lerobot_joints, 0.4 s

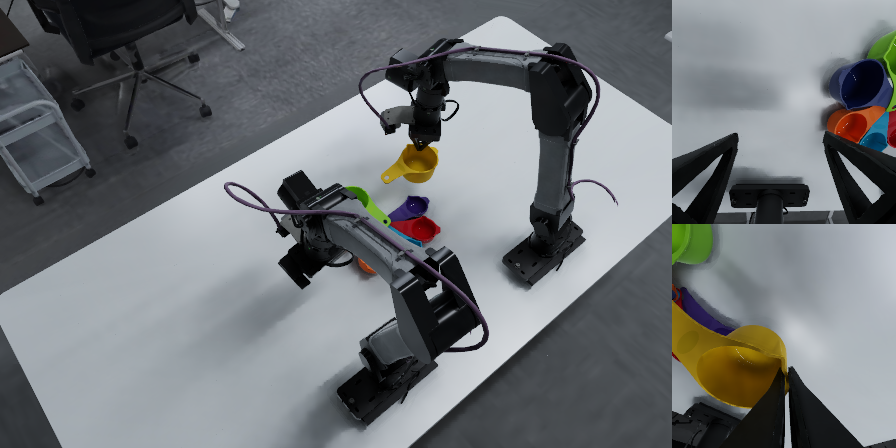R joints 11 107 84 -67 -1 -35, 336 -160 108, -1 1 -100, 72 -69 -1, 3. L joints -2 72 52 -60 0 -7, 230 221 121, 17 -1 -99, 8 -100 3, 89. Camera -193 520 1059, 42 -35 -84, -62 -78 1
{"right_j1.pos": 11.3, "right_j2.pos": 106.5, "right_j3.pos": 83.8, "right_j4.pos": -67.4, "right_j5.pos": -0.8, "right_j6.pos": -34.8, "right_grip.pos": 3, "left_j1.pos": -2.2, "left_j2.pos": 72.2, "left_j3.pos": 52.0, "left_j4.pos": -60.2, "left_j5.pos": 0.4, "left_j6.pos": -7.0, "left_grip.pos": 99}

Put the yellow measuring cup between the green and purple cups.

{"right_j1.pos": 17.9, "right_j2.pos": 114.1, "right_j3.pos": 91.8, "right_j4.pos": -70.5, "right_j5.pos": -1.3, "right_j6.pos": -50.8, "right_grip.pos": 0, "left_j1.pos": -2.2, "left_j2.pos": 72.2, "left_j3.pos": 52.0, "left_j4.pos": -60.2, "left_j5.pos": 0.4, "left_j6.pos": -7.0, "left_grip.pos": 100}
